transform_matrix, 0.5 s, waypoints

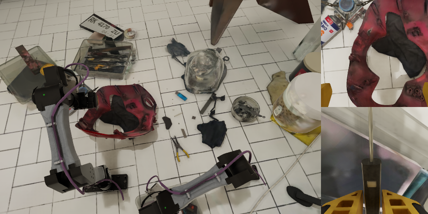R -122 29 62, 1 -2 -100, 66 -75 2, 16. L 274 359 310, 46 1 -89, 3 -100 0, 93. Camera -164 49 984, 50 -2 -87, -7 -100 -2
right matrix: 0.755 0.656 0.008 -0.122 0.656 -0.755 -0.025 0.029 -0.010 0.024 -1.000 0.062; gripper: 0.016
left matrix: 0.885 0.032 0.464 0.274 0.029 -0.999 0.013 0.359 0.464 0.001 -0.886 0.310; gripper: 0.093

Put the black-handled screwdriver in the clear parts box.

right matrix: 0.753 0.658 0.007 -0.126 0.658 -0.752 -0.018 0.033 -0.006 0.018 -1.000 0.052; gripper: 0.009
left matrix: 0.885 0.032 0.464 0.274 0.029 -1.000 0.013 0.359 0.464 0.001 -0.886 0.310
